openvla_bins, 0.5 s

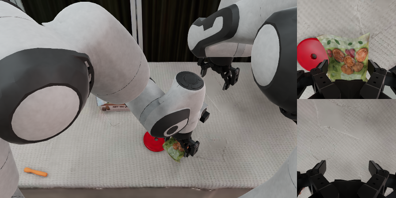R 234 -64 909, 0 63 77, 72 54 -44, 85. L 95 160 864, -1 63 78, 73 54 -42, 75. Camera 837, 0 -63 -77

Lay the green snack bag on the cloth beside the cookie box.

106 151 124 128 135 136 156 79 96 134 128 128 128 106
